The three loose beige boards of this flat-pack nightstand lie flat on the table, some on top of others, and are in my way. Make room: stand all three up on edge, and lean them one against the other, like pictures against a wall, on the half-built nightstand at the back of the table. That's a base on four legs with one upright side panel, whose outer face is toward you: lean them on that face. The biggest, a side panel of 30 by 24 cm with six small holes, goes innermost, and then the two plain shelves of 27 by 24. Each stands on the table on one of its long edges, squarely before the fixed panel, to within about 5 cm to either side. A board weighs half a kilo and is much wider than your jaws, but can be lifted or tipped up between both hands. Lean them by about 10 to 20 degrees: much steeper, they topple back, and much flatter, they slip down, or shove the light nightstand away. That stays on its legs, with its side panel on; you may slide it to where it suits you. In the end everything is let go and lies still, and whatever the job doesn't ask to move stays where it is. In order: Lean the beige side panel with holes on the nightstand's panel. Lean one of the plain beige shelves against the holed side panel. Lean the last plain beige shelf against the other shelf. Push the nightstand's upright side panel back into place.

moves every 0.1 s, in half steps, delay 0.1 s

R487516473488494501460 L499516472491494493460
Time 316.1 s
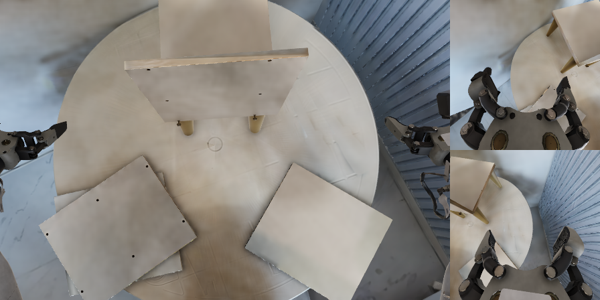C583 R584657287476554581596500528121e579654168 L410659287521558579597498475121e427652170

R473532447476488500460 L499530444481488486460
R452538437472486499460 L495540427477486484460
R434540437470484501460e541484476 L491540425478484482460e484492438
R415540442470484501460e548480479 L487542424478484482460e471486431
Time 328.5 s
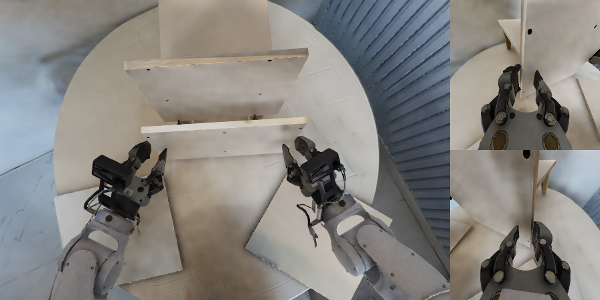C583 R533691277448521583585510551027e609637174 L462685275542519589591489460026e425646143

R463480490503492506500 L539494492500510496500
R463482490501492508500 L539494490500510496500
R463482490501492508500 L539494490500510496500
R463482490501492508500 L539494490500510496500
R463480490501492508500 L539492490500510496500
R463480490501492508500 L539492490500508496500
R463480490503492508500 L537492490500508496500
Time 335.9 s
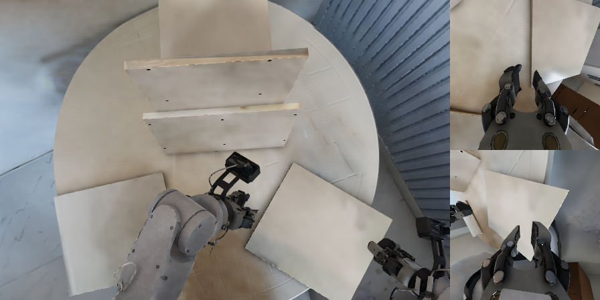C583 R583710218458579545580556478022e604618126 L512712240550587503576458451023e446652169

R539518476480506500500 L523518492482506504500e495500556
R534516483484506500500 L518516496483506504500e484500559
R527512489486504501500 L506516499485506507500
R525512490486504499500 L506514499485504505500
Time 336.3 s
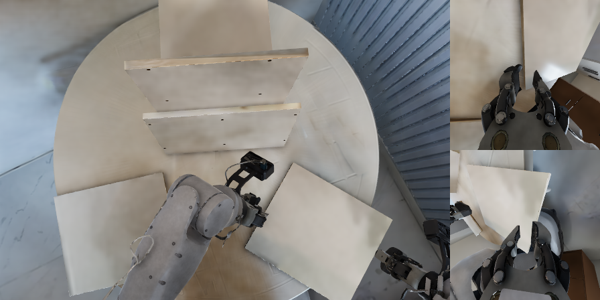C583 R587713214457583537577554467022e606617128 L516716238547588489575454453023e447652178

R521510492488504499500 L508512501488504503500
R517510494490504501500 L504510500490504503500e486494545
R517510496490502501500 L502508502490502503500e477494546
R517510496490502499500 L495512506491504505500
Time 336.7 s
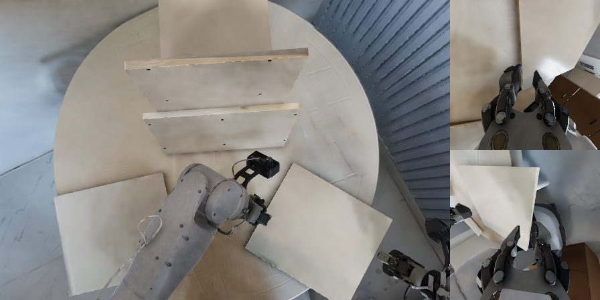C583 R588715213456585531575553460022e608618131 L518718237545587480574451455023e448650185

R514508499492502499500 L498510504492502503500
R512508499492502499500 L500508502492502501500
R512504499 L500504502e488494525
R512500501 Le484496519
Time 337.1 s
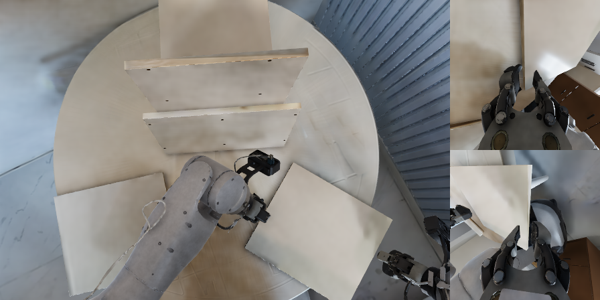C583 R589717213456586527574552456022e609619133 L519719236545586475574449456023e447649190

R512498499 L496502504
R512498499 L498500504
R510500499 L498500504
R510500499
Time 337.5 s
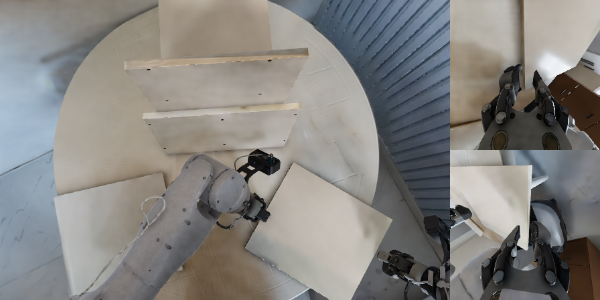C583 R589716213456586527574552456022e609619133 L518719237544586475574450456023e446649192

R510500499
R506500499
hold
hold
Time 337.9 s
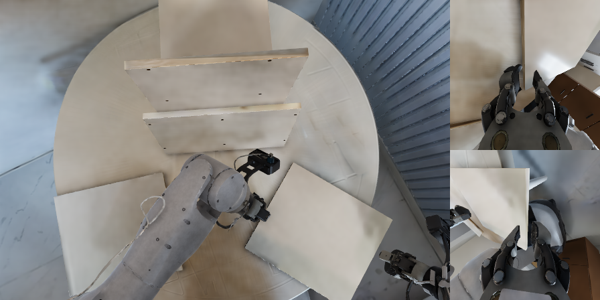C583 R590716213457586527574551456022e609620133 L518719237544586475574450456023e446649192

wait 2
R498504502 L500506498
R496508504 L500510496
R491510505502502502500 L501512494
R493510507 L503510494500500502500e485496515
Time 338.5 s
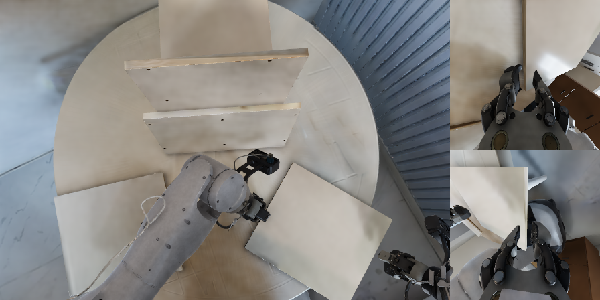C583 R590718213457586527574551456022e609620133 L518721237544586475575450456023e445649192

R491510505 L505510494e484496519
R491510505 L500512500
R491510505 L504512498
R494508503 L504508498
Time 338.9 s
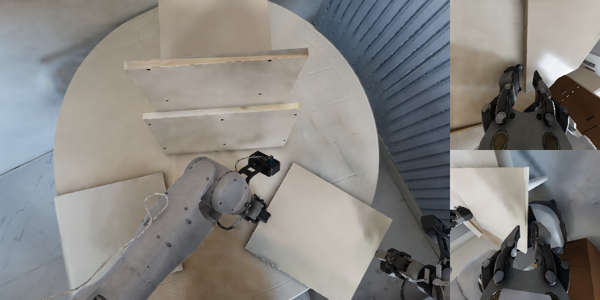C583 R588720213457586528574551456022e608622134 L518723236543587475575450457023e444649194

R496508504 L506506499
R496510504 L504508498e490496515
R498510504 L504510498e488494519
R498510504 L496512502
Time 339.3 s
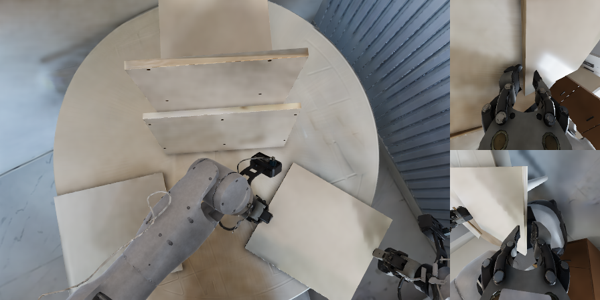C583 R588722214457586528574551456022e608623134 L520725236544587475575450457023e443648196

R498510504 L498510502
R500500500 L500500500
R500500500 L500500500
hold
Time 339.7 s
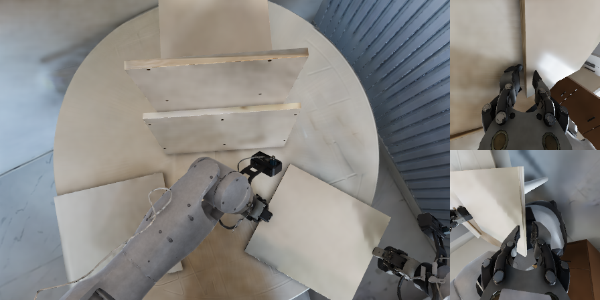C583 R588722214457586528574552456022e608623135 L520725236544587476575450457021e443648197

hold
R494498503 L504498496
R490496503 L507496495
R485496505 L513496493
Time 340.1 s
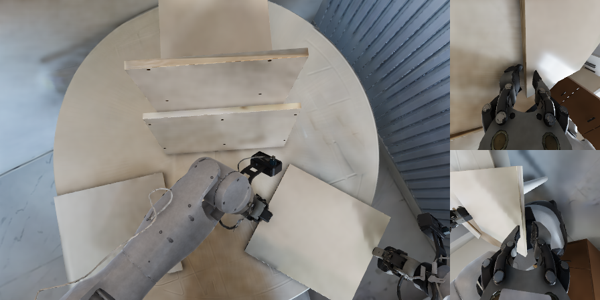C583 R588722214457586528574551456022e608623135 L520725236543587476575450457021e443648197

R481496506 L517498494
R481496508 L519498494e499496510
R481496510 L519496494e497496512
R481494510 L517494496
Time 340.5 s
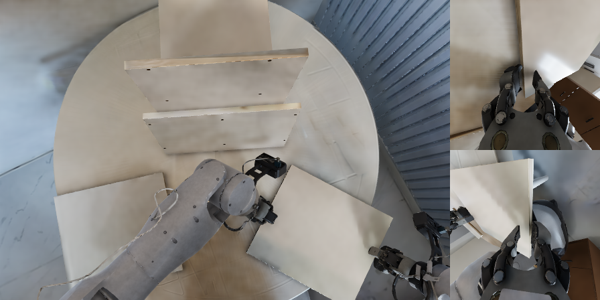C583 R586722215458587527574550455022e607624135 L522725235542587475576451457022e444647198

R475490510 L519492492
R471484511 L523486490
R467480513504498504500 L527480489
R465470513503496506500 L527470491499502494500
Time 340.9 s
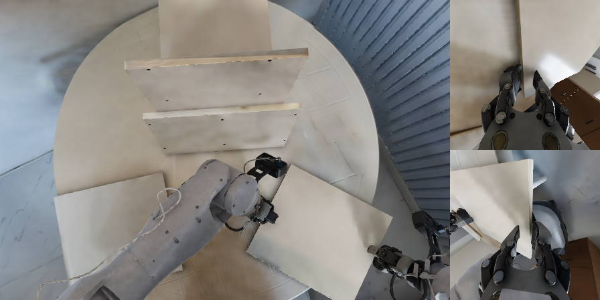C583 R585721215460587527574549454024e607624135 L522725236541588476577453457024e443647199

R464462515505496507500 L529458491499504492500e491496511
R460450516505496507500 L525448494499504492500e482494516
R458442516503496508507 L522440496501504492507
R458442514505496509500 L523440494501504492500
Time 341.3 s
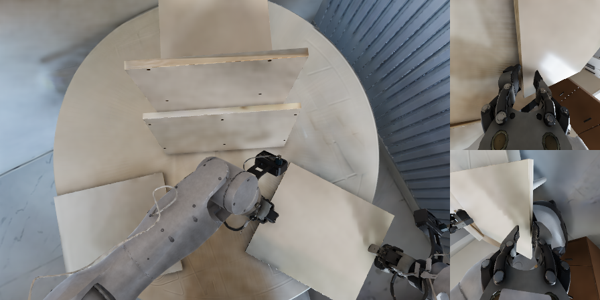C583 R584715217461588527575547454026e608622133 L521718237540589476578454457026e441646201

R461448512505496509500 L525444492499504490500
R463464508503496508500 L527460491499504490500
R465478509503496508500 L527474489499502492500e497496510
R465484507503494510500 L527480487497502492500e499496510
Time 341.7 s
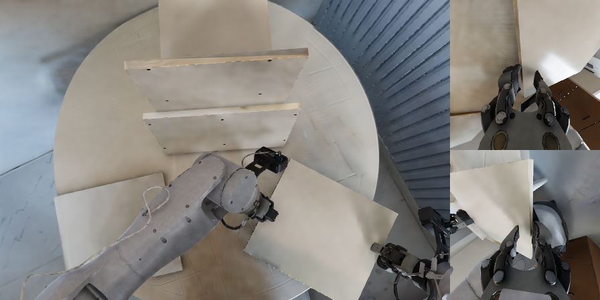C583 R583710218462588528575547454026e608620132 L521714238540588477578453458026e438646202

R465484507503494510500 L527482487499504492500
R467484507505496509500 L529482487499504492500
R467484507505496509500 L530484485499504492500
R467484507503496508500 L530484485499504492500
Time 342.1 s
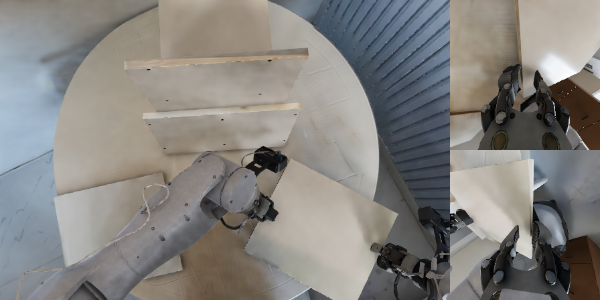C583 R583710218461588527575547454026e608620132 L521713238540588477578453457026e437645203

R467484507503496508500 L530482485499504492500
R467484507503494508500 L530482485499504492500
R467484507505494509500 L530482485499504492500
R467484507505496509500 L530482485499504492500
R458478520505486509500 L514476481499494492500
R449472531503478510500 L500470478499486492500
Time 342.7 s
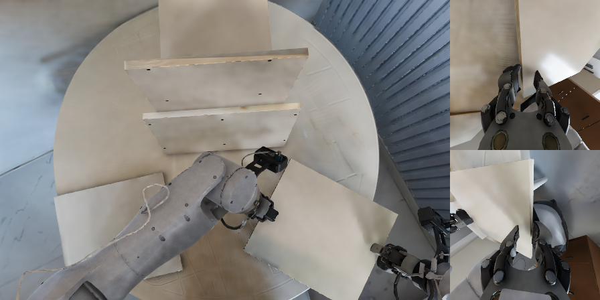C583 R582710218461588527576547455026e610620135 L520713237541589478579454459026e435646201

R443474545503468508500 L491474473499478490500
R443480549503464508500 L489478471499474490500e446510459
R436484554503458508500 L485482466499470492500e442508452
R434486558503456508500 L483482464499470492500
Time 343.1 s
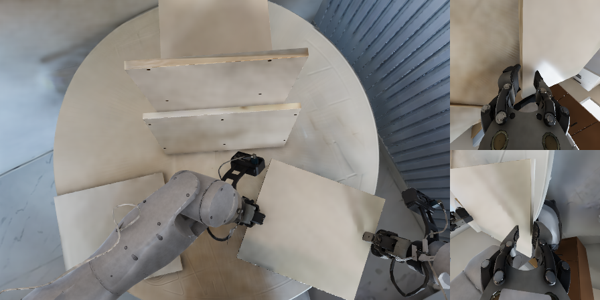C583 R577708227455588517583548472026e614623147 L512712235544589488586454477026e425648192

R432480560507458507500 L485478464503470490500
R428472559513462507500 L485472470509470489500
R425464551520466506500 L486466479517476490500
R421458545525468506500 L485460485523480490500
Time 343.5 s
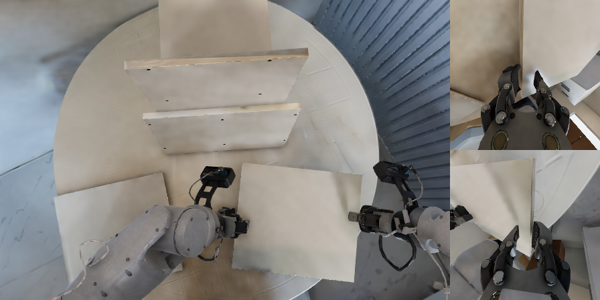C583 R569705239453587512588548497026e616627160 L504710231547588505588453494026e416649179

R437468524517480508500 L499468488517490492500
R434466518519484510500 L496468496519494494500
R424458521527482509500 L485460507529490495500
R433464510519486510500 L494466503521494494500e491494449
